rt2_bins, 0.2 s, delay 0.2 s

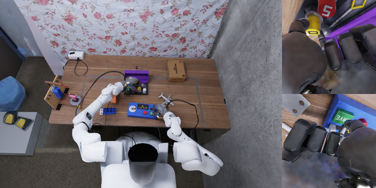R 378 -101 77, -8 30 -95, -95 27 17, 0, tips -48 -160 222, -50 -164 224, -21 -142 134, -1 -145 130, 17 -145 120. L 609 7 54, -6 -26 -96, 97 -24 0, 25, tips -74 150 215, -77 188 216, -35 150 115, -16 152 116, 7 158 113. Camera -142 16 1306, 49 -2 -87, 0 -100 2

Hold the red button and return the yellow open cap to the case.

0 128 128 128 128 128 128 255 128 128 128 128 128 128 128 128 128 128 128 128 128 128 128 128 128 128 128 128 128 255 128 128 128 128 128 128 128 128 128 128 128 128 128 128 128
